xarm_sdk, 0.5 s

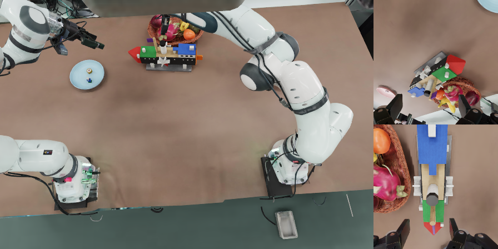R 609 43 278, 3 26 -96, -100 10 0, 60. L 515 330 316, 17 -61 -77, 80 55 -25, 81. Camera -203 -15 1121, 34 -2 -94, -8 -100 -1
right.set_servo_cartesian([608.7, 42.7, 278.2, -179.7, 15.4, -95.6])
right.set_gripper_position(599)
left.set_servo_cartesian([515.1, 330.2, 315.7, -161.8, 35.6, 135.3])
left.set_gripper_position(805)

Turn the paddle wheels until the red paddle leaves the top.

finish()
